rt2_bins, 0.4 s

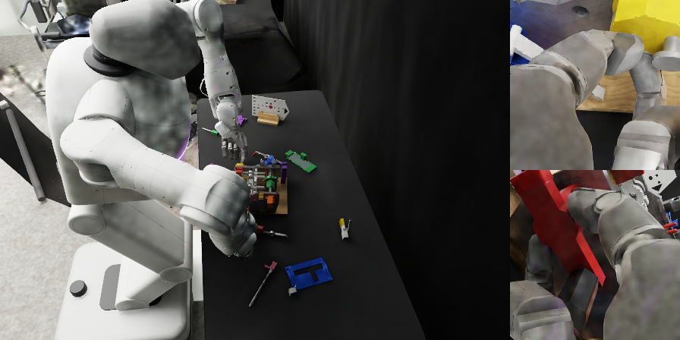R 288 -76 79, -30 93 -20, -30 10 95, 22, tips -44 -80 196, -43 -111 197, -24 -78 97, -5 -82 91, 16 -87 80. L 331 113 72, 8 -97 -24, -21 22 -95, 0, tips -38 91 188, -39 95 188, -25 77 99, -5 79 94, 14 83 85. Camera 259 -829 1058, 8 68 -73, 99 -12 0

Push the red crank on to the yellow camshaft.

0 129 130 128 128 128 128 255 128 128 128 128 128 128 128 128 128 128 128 128 128 128 128 128 128 128 128 128 128 255 128 128 128 128 128 128 128 128 128 128 128 128 128 128 128
